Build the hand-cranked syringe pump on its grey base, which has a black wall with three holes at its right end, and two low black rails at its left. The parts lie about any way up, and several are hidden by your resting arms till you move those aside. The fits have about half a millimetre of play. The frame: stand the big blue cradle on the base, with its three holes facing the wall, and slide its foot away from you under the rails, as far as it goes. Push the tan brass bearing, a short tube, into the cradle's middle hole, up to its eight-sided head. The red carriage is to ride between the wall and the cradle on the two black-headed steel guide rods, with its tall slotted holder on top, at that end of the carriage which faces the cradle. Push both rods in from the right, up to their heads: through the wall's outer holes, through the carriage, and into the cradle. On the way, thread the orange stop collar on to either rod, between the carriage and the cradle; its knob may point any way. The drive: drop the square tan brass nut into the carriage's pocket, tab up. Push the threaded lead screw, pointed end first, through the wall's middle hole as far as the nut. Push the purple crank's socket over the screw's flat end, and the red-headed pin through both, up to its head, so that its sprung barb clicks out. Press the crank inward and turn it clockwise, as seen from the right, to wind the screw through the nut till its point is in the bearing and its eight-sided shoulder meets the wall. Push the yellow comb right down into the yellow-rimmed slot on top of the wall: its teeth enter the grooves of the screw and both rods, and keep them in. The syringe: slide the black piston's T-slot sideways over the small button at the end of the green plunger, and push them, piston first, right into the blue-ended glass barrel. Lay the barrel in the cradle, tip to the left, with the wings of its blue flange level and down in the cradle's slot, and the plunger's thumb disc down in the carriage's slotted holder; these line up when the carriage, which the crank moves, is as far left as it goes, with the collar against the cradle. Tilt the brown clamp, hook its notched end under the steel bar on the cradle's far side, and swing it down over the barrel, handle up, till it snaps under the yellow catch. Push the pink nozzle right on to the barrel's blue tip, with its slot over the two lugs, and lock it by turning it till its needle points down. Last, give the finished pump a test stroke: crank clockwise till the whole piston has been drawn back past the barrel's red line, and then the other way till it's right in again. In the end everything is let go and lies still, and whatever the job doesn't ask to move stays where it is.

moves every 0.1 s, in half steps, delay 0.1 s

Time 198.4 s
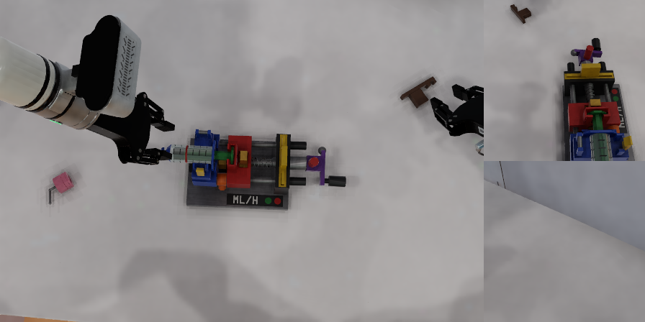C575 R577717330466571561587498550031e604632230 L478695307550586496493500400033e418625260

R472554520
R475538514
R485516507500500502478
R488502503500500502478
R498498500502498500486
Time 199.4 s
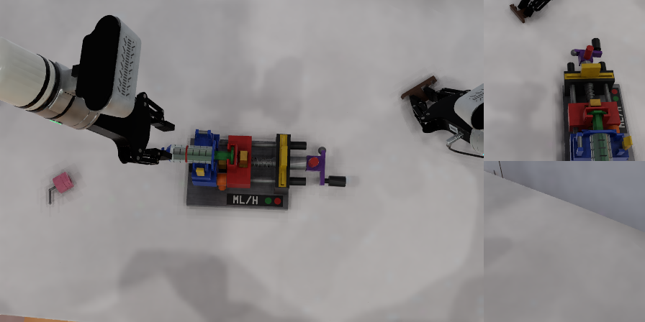C575 R573726333465571561587500550019e595637237 L478695307550586497493500400033e418625260

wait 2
R498478498
R498456498
R491442487493504507490
R478438472483510513490
R455428462477514518490
R448424456474518522490
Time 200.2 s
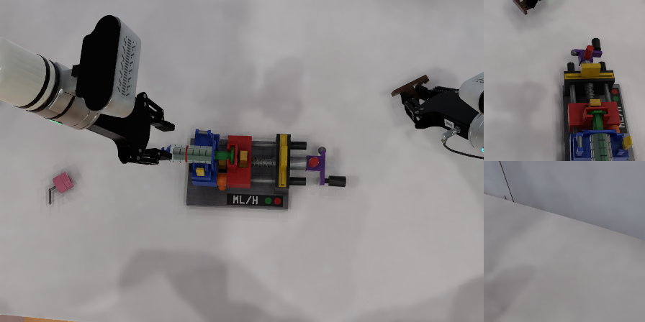C575 R563711327460573556590519540019e605628234 L478695307550586497493500400033e418625260

R436428451470520527490
R428436450462526529490
R417452443454530532490
R413462443451532534490e498480520
R409478437444534533490e486498523
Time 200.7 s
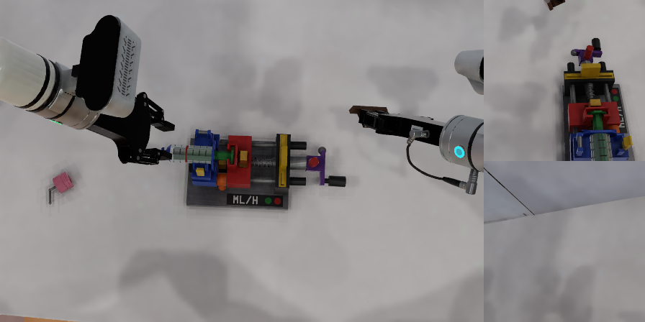C575 R542697312449577539583555500019e611615238 L478695307550586497493500400033e418625260

R402486436441536533490
R400494432440536529490
R400500432436538525490
R398506434436536521490
R400512436433536520490
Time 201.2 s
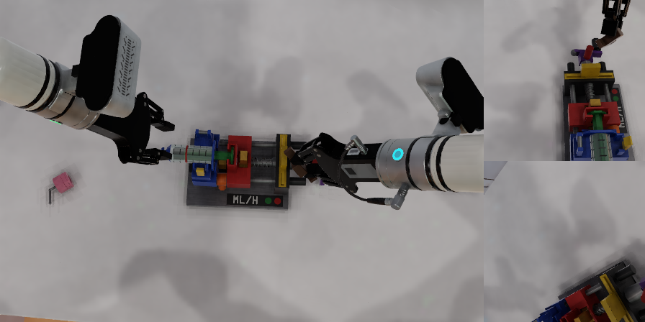C575 R517696296439578514555555437019e604617246 L478695307550586497493500400033e418625260

R402526434435534515490
R402536434437532511490
R406552435447526508490
R411562439454522506490e422562506
R421566446460518503490
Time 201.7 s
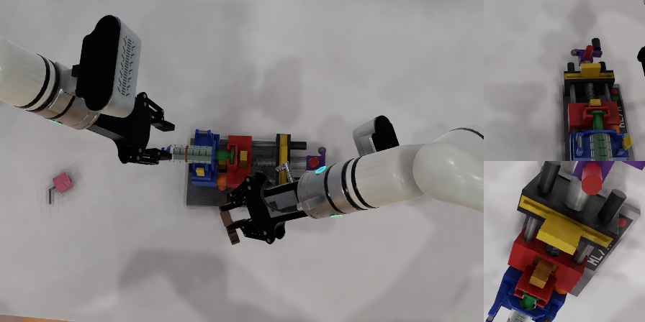C575 R494707280432573493527516405019e589626252 L478695307550586497493500400033e418625260

R428564452466514501490
R453558468478508500490
R472552478490502501490
R491540493
R494526495
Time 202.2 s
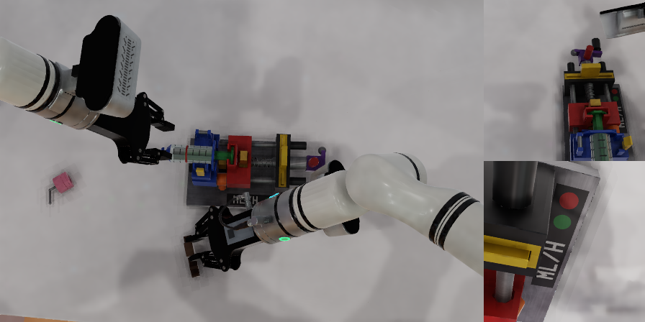C575 R484722273431571486520500402019e575636251 L478695307550586497493500400033e418625260

R498512500
R500504498
hold
hold
hold
R500500500500500500514
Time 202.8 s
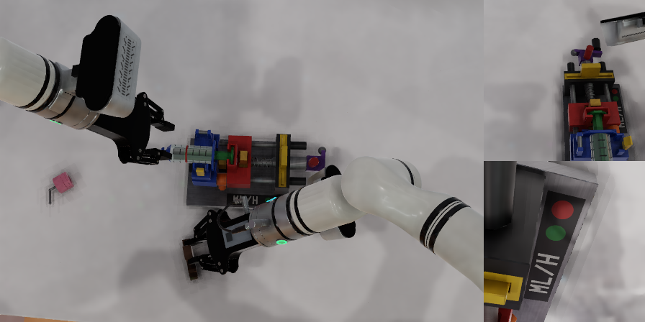C575 R484723273431571486520500402019e573638251 L478695307550586497493500400033e418625260

R500500500500500500511
R500500500500500500508
hold
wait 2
R508480501 L502490480504526506500
R516462503 L505480461509552513500
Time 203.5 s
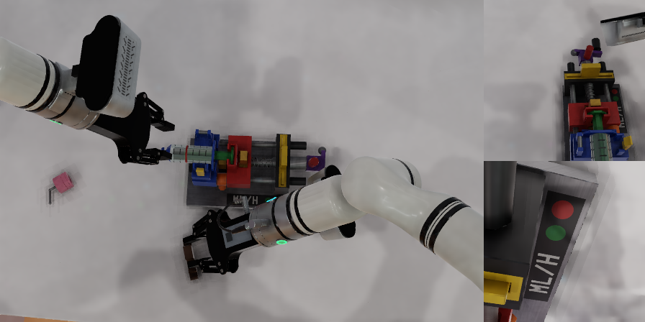C575 R484722272431571485520499402029e576637250 L478695305549587494486502401033e420624262

R542450517515490507500 L508484451511572517500
R560444525527482512500 L508492451511582517500
R579438534540476519500 L508504451507584513500
R587436535550468526500 L510510451503586510500
R593438534552470526500 L510528449499584508500
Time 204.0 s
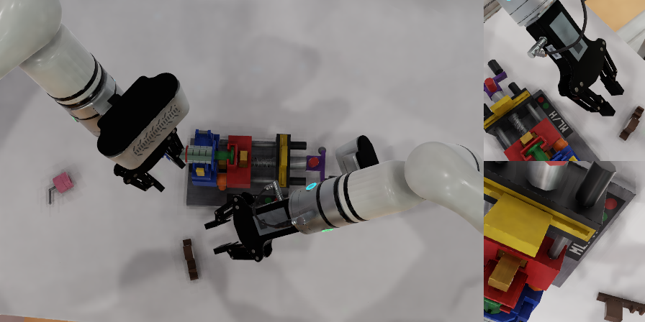C575 R498706279423563490538533413029e589633246 L479695293525593474423504437033e431618269

R589436533552472524500 L512540449495582506500
R585438531552476522500 L511548457494560504500
R581440529550478520500 L511548465494540500500
R564454521539484515500 L506530481496518500500
R548464518529490512500 L505508494
